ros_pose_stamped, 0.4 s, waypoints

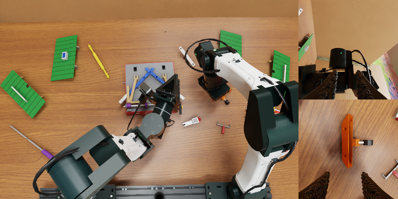R 358 -226 57, -4 -31 -95, -86 -47 19, 43. L 346 -56 211, 90 -42 11, 2 29 96, 26. Camera 67 33 789, 35 0 -94, -2 -100 0
right_pose: {position: {x: 0.3581, y: -0.2256, z: 0.0566}, orientation: {x: 0.856, y: -0.493, z: 0.058, w: 0.146}}
right_gripper: {position: 0.0428}
left_pose: {position: {x: 0.3458, y: -0.0563, z: 0.2112}, orientation: {x: 0.509, y: 0.430, z: 0.311, w: 0.678}}
left_gripper: {position: 0.0264}

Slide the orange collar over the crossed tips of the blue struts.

right_pose: {position: {x: 0.3576, y: -0.2260, z: 0.0570}, orientation: {x: 0.856, y: -0.493, z: 0.058, w: 0.146}}
right_gripper: {position: 0.0417}
left_pose: {position: {x: 0.3451, y: -0.0575, z: 0.2041}, orientation: {x: 0.512, y: 0.436, z: 0.308, w: 0.673}}
left_gripper: {position: 0.0266}
